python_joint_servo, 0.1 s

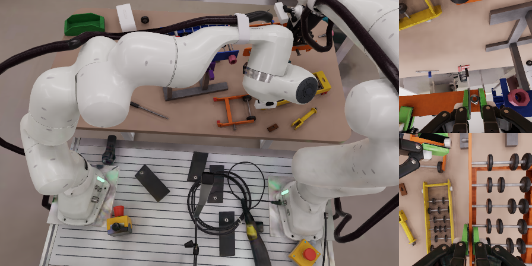R joints -5 -12 10 -127 19 111 -107, 466 -303 181, -8 28 -96, 97 26 -1, 5. L joints -60 29 -15 -85 60 99 75, 383 -183 177, 72 27 -64, -27 96 10, 13. Camera -258 -27 1010, 40 1 -92, 6 -100 1
right.servo_j([-0.083, -0.215, 0.167, -2.212, 0.335, 1.935, -1.873])
right.gripper.move(0.005)
left.servo_j([-1.050, 0.506, -0.266, -1.480, 1.039, 1.721, 1.300])
left.gripper.move(0.013)

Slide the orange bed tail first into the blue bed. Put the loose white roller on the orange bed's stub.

right.servo_j([-0.084, -0.219, 0.166, -2.215, 0.337, 1.938, -1.875])
right.gripper.move(0.000)
left.servo_j([-1.049, 0.501, -0.263, -1.483, 1.043, 1.726, 1.297])
left.gripper.move(0.000)
